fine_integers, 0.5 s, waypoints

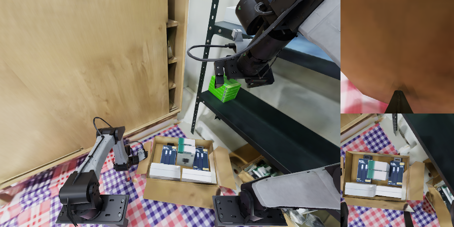R 265 -191 696, 46 1 -89, 1 -100 -1, 98. L 352 131 70, 37 -87 -32, -93 -33 -18, 0. Camera -99 -5 931, 71 1 -70, 1 -100 -1
26538,-19107,69629,-30449,-116,-7425,9820,35200,13065,6961,17075,-13687,13834,0

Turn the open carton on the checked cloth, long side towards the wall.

26549,-19108,69644,-30447,-116,-7438,9820,37463,14231,5027,18231,-13203,12916,0
